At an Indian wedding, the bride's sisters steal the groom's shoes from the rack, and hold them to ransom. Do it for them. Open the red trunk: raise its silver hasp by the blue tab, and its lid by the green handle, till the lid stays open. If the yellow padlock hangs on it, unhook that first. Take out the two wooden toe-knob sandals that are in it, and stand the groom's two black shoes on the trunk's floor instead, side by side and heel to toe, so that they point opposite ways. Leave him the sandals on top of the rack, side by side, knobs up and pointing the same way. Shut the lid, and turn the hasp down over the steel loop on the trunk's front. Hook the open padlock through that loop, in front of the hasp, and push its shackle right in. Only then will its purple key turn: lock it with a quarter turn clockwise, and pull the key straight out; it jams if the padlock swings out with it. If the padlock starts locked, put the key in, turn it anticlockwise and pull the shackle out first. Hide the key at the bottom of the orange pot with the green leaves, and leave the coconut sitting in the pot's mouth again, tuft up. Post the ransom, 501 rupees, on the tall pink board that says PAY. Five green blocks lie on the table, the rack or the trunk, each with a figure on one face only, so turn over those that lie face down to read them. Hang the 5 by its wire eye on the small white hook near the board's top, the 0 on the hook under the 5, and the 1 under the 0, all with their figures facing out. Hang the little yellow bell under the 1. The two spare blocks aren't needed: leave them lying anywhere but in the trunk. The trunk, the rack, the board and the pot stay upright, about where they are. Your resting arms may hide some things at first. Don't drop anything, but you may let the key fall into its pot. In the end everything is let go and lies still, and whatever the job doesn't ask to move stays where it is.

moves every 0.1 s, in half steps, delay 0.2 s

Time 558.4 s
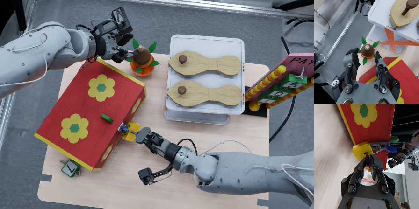C576 R480712280417528548489407534009e585635241 L480690344570565530540500408043e403605266

R504500501453516527492
R504498499474510516492
R504500499493504505492
hold
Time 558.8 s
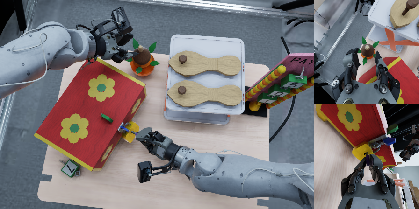C576 R480713281417528549508420559009e588638237 L480690344570565530540500408043e403605266

hold
hold
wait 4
R498498498474508514492
R498500500448516530492
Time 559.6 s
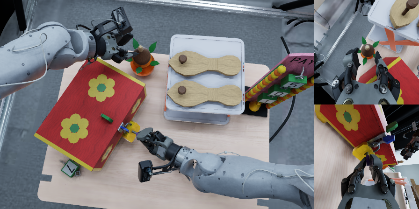C576 R481713281418528549509420560009e589640235 L480690344570565530540500408043e403605266

R500498502439520535492
R505500503438522533492
R505500503440522533492
R502498500440520535492e512530460
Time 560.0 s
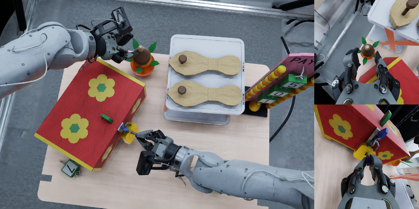C576 R480714280417530548536462585009e591644230 L480690344570565530540500408043e403605266

R502500500439520535492e510530460
R505500503439524535492
R502502498472512514492
R499504490505500493492
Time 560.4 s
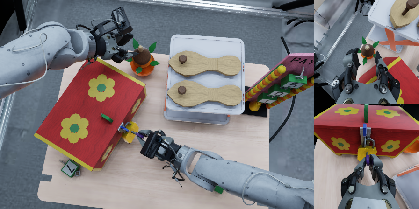C576 R480714279417530547551508585009e593647225 L480690344570565530540500408043e403605266

R496504486516496486492
R494504485511496490492
R495502491505498495492
R497500496
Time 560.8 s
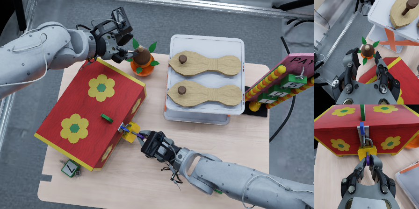C576 R480715278419532549551499586009e594648224 L480690344570565530540500408043e403605266

R495498497
R495500497
R497500496
R497500496
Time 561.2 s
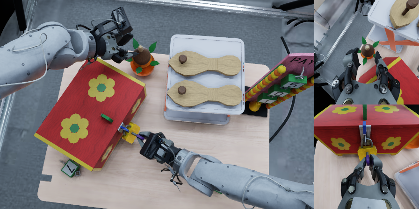C576 R480715278419532549551498586009e594647224 L480690344570565530540500408043e403605266

R497500496
R497500496
R497500496
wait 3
R505498493495498491492
R514496486489498481492
R521486489492500487492
R523482491495502495492
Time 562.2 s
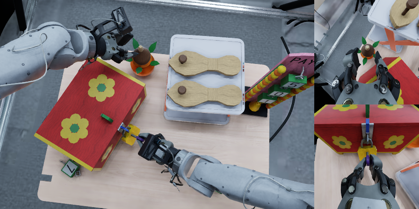C576 R481715275421540546550498587009e595646224 L480690344570565530540500408043e403605266

R525486490495502495492
R527490488495500493492
R519496493
R510502499
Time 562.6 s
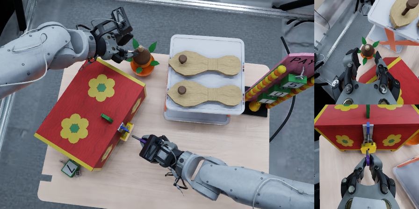C576 R485711273422544545550499587009e599642224 L480690344570565530540500408043e403605266

R506506499
R504506499
R504506499
R504506499
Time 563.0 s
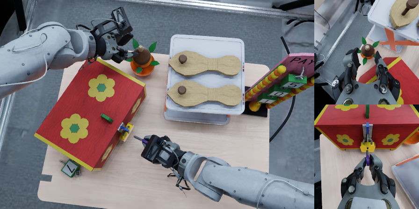C576 R485711273423545545550498587009e600641223 L480690344570565530540500408043e403605266

R504506499
R504506499
R504504499
R504504499
R504502499
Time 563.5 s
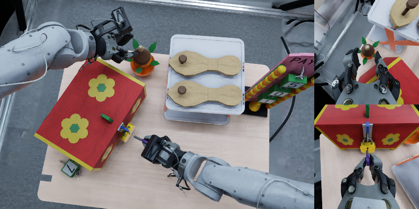C576 R486711273423545545550499587009e600641223 L480690344570565530540500408043e403605266

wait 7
L510510502
L519518505
L523520505
L517516506
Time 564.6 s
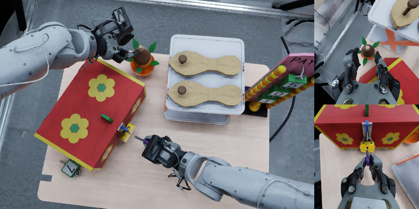C576 R486711273423545545550499587009e600641223 L482692344570565530540500408043e404606266

L513512504
L511510504
L511508504
L511508504
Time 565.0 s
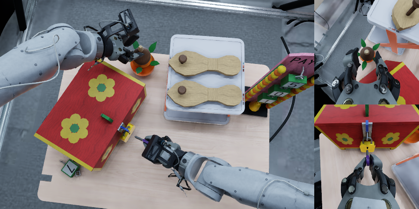C576 R486711273423545545550499587009e600641223 L484695345570565530540500408043e408608267

L510510502
L507508503
L504504499498500500463
L502500500498500500463
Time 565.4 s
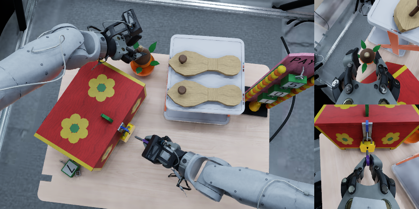C576 R486711273423545545550499587009e600641223 L486697346570565530540500408037e410610268

L500500500500502500475
L500498500500500500492
L500500500500500500492
L500500500500500500492
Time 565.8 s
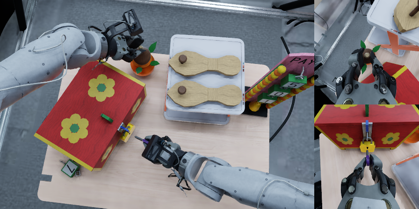C576 R486711273423545545550499587009e600640223 L486697346570565530540500408015e411610268

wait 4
R505470534497512494492 L500468500
R512440567492524489492 L500438500
R505408588495526491492 L487422506
R499406587492526489492 L473426506
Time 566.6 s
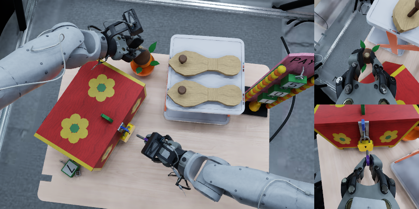C576 R489706281432553550559500581009e600638226 L486690346569566530540500408015e407606267

R491418576495520491492 L453448507
R486428567497516494492e476492530 L445462508e459492484
R491442562497516494492e474496528 L436472507e461498482
R492462540500510498492 L462482506
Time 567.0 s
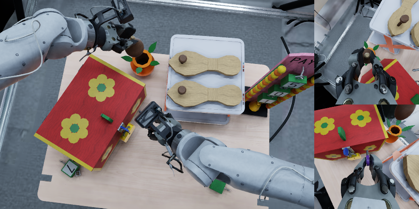C576 R489694293443560556569499572009e598634231 L478681347569566529539500408015e402601266

R491474546498508498492 L464482505
R491482562493514495492 L452476505
R488472583495518493492 L433470512
R487478550499510496492 L457480508
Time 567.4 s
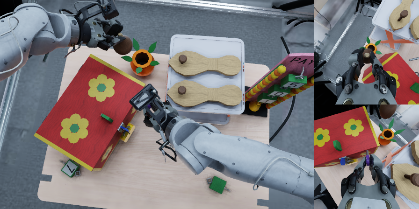C576 R489689303450564558576500565009e593633236 L469677348570565529539499408015e397600263

R491490552500508498492 L460480506
R497504563493512495492 L450476503
R498502579493516495492 L433472512
R493494552498510498492e464508515 L459482510
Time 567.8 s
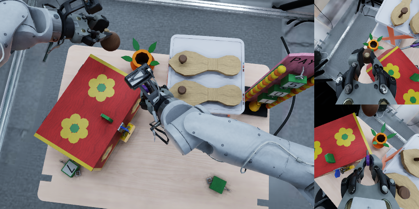C576 R488688314458569559581499559009e586632242 L459673349570565529539499408015e393598261

R495508545495510497492e460512514 L486492504e491506495
R492526554489514496492 Le495508497
R491530564489516494492
R490516544493510497492
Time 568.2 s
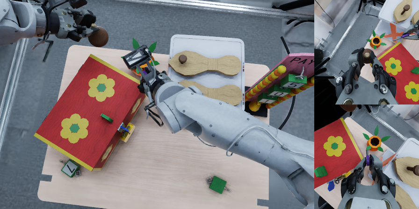C576 R488691325465573559586499552009e578633246 L454670350569565530540500408015e391598260

R491510536496508499492
R495512535496508499492
R495512533495508497492
R494510527496506499492
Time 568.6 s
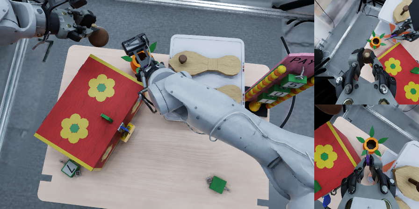C576 R488695332471576558589499546009e569633249 L454670350570565530540500408015e390598259

R493506521498504498492
R497504519498504498492
R496502515
R496504515498504500492
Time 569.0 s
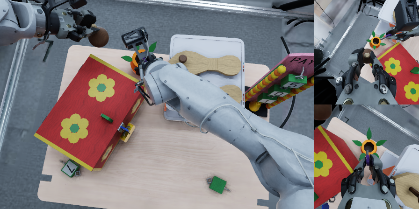C576 R487697337475579556590498543009e563632251 L454670350570565530540500408015e390598259

R496504515
R496504515498504500492
R496502511
R495498505
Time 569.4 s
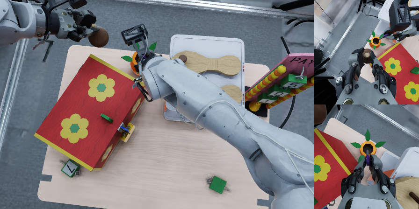C576 R488699339476579556591499541009e560632251 L454670350570565530540500408015e390598259

R496496503
R498496502
R498496502
R498496502
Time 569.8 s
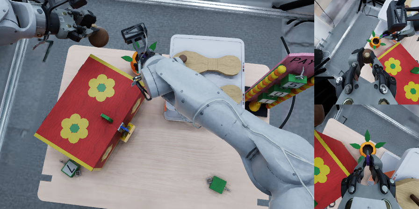C576 R487699340476580556591499541009e559632252 L454670350570565530540500408015e390598259

R498496502
R498496502
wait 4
R499524506495500497492
R498544510493500495492
R497542507493500497492
R493536507
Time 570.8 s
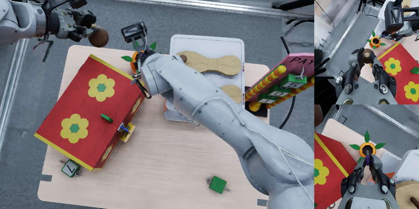C576 R487703341478581554591499540009e555633252 L454670350570565530540500408015e390598259

R494530513
R494528511
R495518505
R494514503
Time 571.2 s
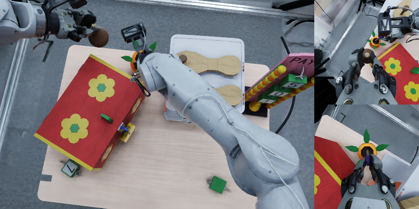C576 R486708344478582553592499540009e550633252 L454670350570565530540500408015e390598259

R495514505
R495516505
R495518505
R495518505
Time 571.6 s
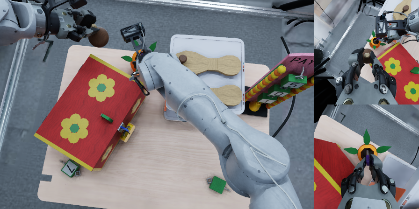C576 R485710345478582553592499540009e545634251 L454670350570565530540500408015e390598259

R497514505
R498508502500500498518
R498506498500500498518
R498504498500498500515
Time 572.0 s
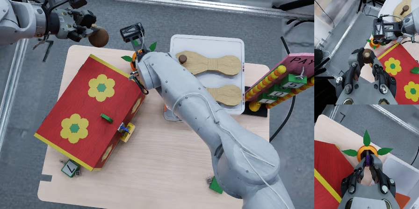C576 R485712346478582553592499540016e541634251 L454670350570565530540500408015e390598259

hold
R504504499
R504504499
R504504499
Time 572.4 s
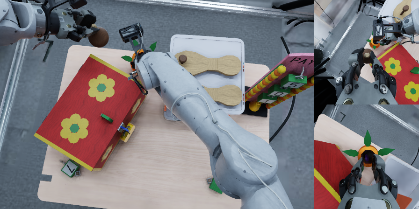C576 R484712346478582552591499541025e541634251 L454670350570565530540500408015e390598259

hold
hold
hold
hold
hold
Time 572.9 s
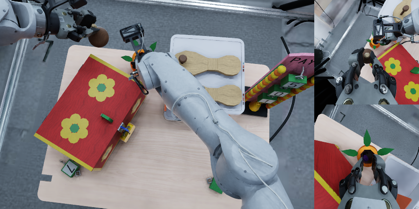C576 R485712346478582553591499541025e543634251 L454670350570565530540500408015e390598259

hold
R503470492
R506442485
R508428487
R511430478502498502500
R511432468500494502500
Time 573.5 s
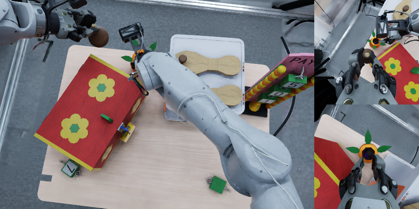C576 R485704343478582552591499541025e550632252 L454670350570565530540500408015e390598259

R513434462500492502500
R511456480
R517462477502494502500
R525456464500492502500
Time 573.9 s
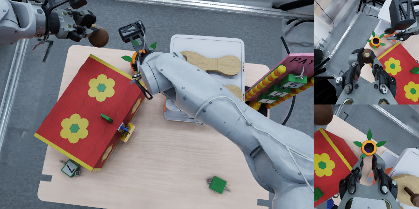C576 R487693337475582552589499545025e563629252 L454670350570565530540500408015e390598259

R530444457500492502500e568494484
R523460474e543500488
R526470474503494504506
R541472462503492504506
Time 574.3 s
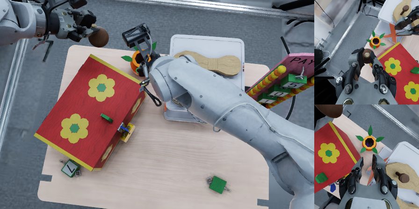C576 R491685330472582551587500549025e573627250 L454670350570565530540500408015e390598259

R552464456503492504500
R536474472
R541476478500496502500 L524512498
R551474472501492504500 L548522495
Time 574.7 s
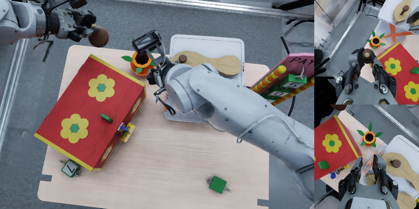C576 R499680321467580550584501555030e586626244 L455670350569565530540500408015e391599260

R564468470503492504500 L567528490
R546478483 L546516493
R546484481502496502505e541504464 L544516494
R552484470503492504505e551506450 L550520495
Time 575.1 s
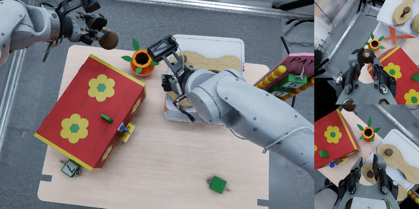C576 R508676317463579549581502558030e595625238 L464674349570565529539500408015e394600261

R568484466503494504500 L567526488
R547490479 L543518492
R547494479502498502500 L544518494
R554498468503494504500 L550522495
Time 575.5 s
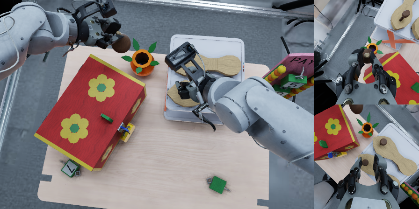C576 R517674311459578548578502562035e604625229 L473678348570565529539500408015e398602264

R569500463504494501500 L565526490
R549500477 L544516494
R547500477502498502500 L528520496e513524504
R554498468502494502500 L518528501e512528502
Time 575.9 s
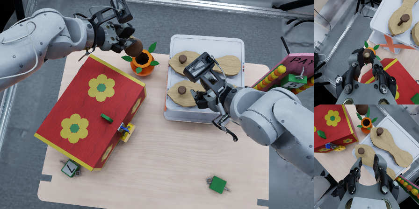C576 R527674305456576547575502566035e612623219 L483683346570565529539499408015e402605266

R571502463502494500500 L524538496
R547500479 L518522499
R549502479502500502506e519494449 L506524501
R552498468504494501506e521488436 L499530504
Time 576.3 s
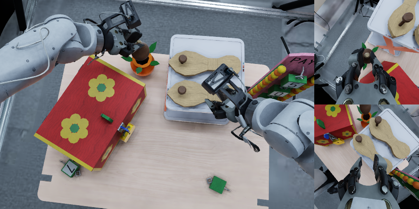C576 R537674299453575546572502569035e617620208 L486688346570565529539499408015e405609266

R571504461502496500500 L498540500
R549502477 L500528500
R549502477502498500500 L500518500
R552498468504494501500 L500514502
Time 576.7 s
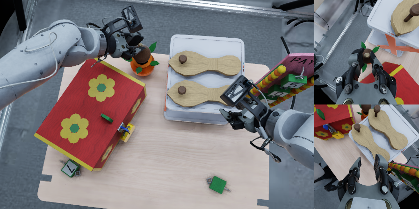C576 R547675292451574546569501572040e621616197 L486694346570565530540499408015e407612267

R571502463504496499500 L500518500
R549504475 L500514500
R549506475500498498500 L500506500500500500530
R554502466502494500500 L500502500500500500530
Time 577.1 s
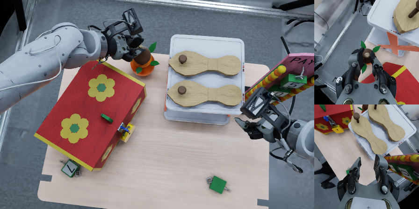C576 R557674285447572545565500576040e622610186 L486696346570565530540499408018e408613267

R568504466502496498500 L500502500500500500522
R553504476 L500502500500500500505
R544504481500500498500
R538502480500496500500
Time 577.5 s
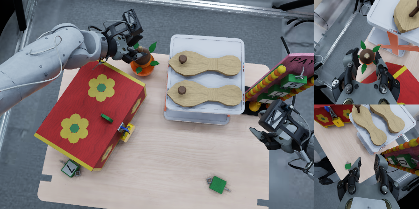C576 R565675280446572544562499578040e622606179 L486696346570565530540499408043e408614267

R538504482
R532502487
R525502488500500500500
R521502491
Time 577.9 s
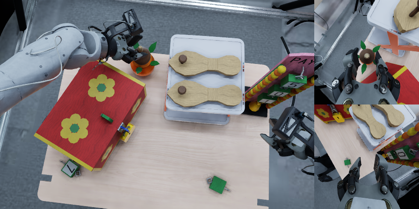C576 R571675276445572543561499580040e622604175 L486696346570565530540499408044e408614267

R519502493502500498500
R517500493
R515500494500498500500
R515502494
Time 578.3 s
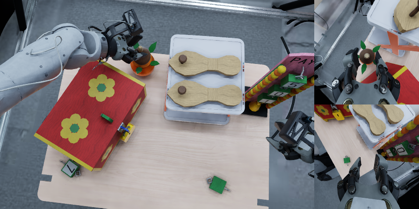C576 R574675274445572543560498580040e622602173 L486697346570565530540499408044e408614267

R514502496
R508502499
R504500501
hold
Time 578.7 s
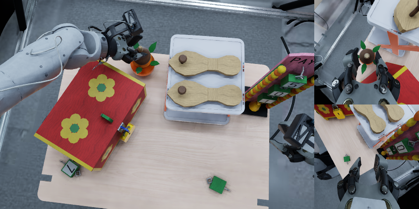C576 R576675273444571542559499581040e621602172 L486697346570565530540499408044e407613266

hold
L483484492
L465468485
L454456487
L455452484
L457444482
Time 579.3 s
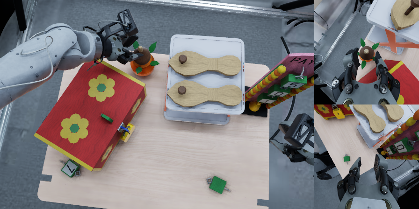C576 R576675273444572542559499581040e621602172 L481692344570565529540499408044e402610265

L455438482
L475458492
L492484497
L501498496e495508497
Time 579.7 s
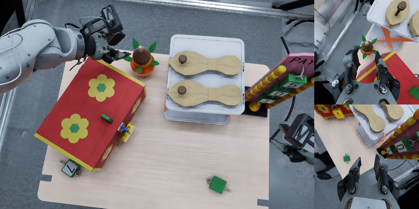C576 R576675273444572542559499581040e621602172 L473682341570565530540500408044e393604261

hold
hold
hold
hold
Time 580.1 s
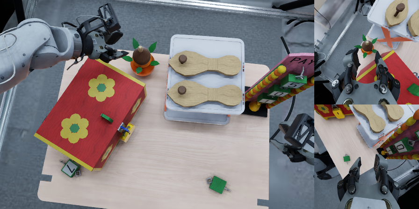C576 R576675273444572542559499581040e621602172 L473682341570565530540500408044e392604260

hold
hold
hold
hold
